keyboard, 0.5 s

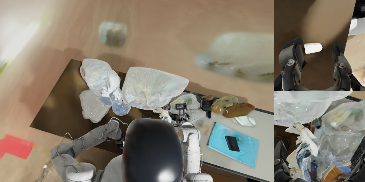R 306 1046 410, -5 57 82, 100 -1 7, 120. L -78 1238 216, 28 93 -24, -23 -17 -96, 53. Camera 1273, 1 88 48, 100 -2 0

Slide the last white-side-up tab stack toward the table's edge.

L> a3 f16 w4 q1
